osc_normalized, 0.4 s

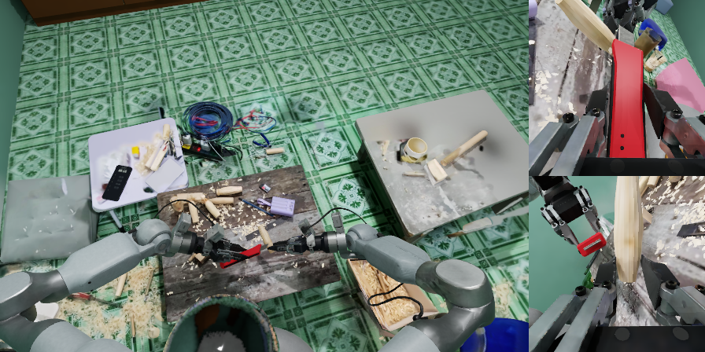R 401 -49 103, -9 96 -26, 60 -16 -79, 24. L 365 32 122, 1 -90 -44, -83 -25 49, 31. Camera 72 -37 1183, 48 3 -88, 8 -100 1

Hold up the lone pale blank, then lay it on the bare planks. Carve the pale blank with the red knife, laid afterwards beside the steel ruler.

[-0.001, 0.000, -0.002, 0.000, 0.000, 0.000, 1.00, 0.137, 0.047, -0.025, -0.002, -0.005, 0.001, 1.00]
